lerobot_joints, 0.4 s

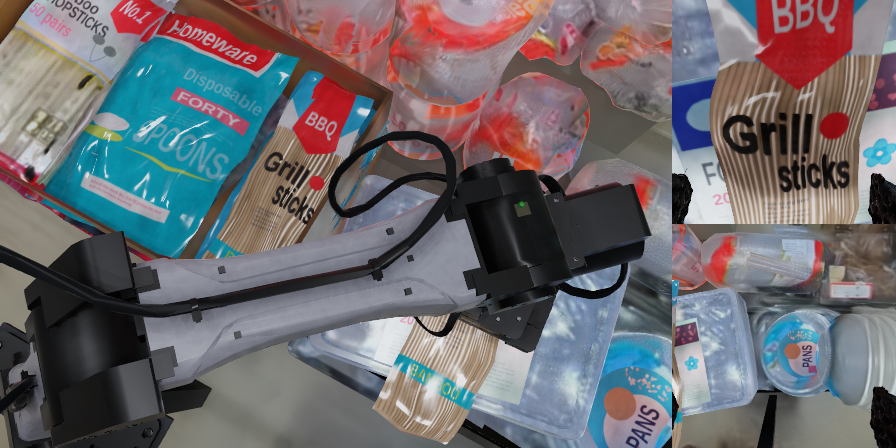R joints -14 77 99 -84 -7 -11, 273 -278 423, 47 0 -88, -3 -100 -2, 94. L joints -46 119 106 -74 3 -49, 279 -73 228, 0 -8 -100, 4 -100 8, 88. Camera 153 -3 899, 19 10 -98, 47 -88 0
{"right_j1.pos": -14.1, "right_j2.pos": 76.8, "right_j3.pos": 98.9, "right_j4.pos": -84.4, "right_j5.pos": -6.5, "right_j6.pos": -11.3, "right_grip.pos": 100, "left_j1.pos": -46.1, "left_j2.pos": 118.6, "left_j3.pos": 105.9, "left_j4.pos": -73.9, "left_j5.pos": 3.1, "left_j6.pos": -49.1, "left_grip.pos": 93}

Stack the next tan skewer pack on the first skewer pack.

{"right_j1.pos": -14.1, "right_j2.pos": 76.8, "right_j3.pos": 98.9, "right_j4.pos": -84.4, "right_j5.pos": -6.5, "right_j6.pos": -11.3, "right_grip.pos": 100, "left_j1.pos": -35.0, "left_j2.pos": 103.7, "left_j3.pos": 96.7, "left_j4.pos": -77.4, "left_j5.pos": 7.8, "left_j6.pos": -37.8, "left_grip.pos": 93}
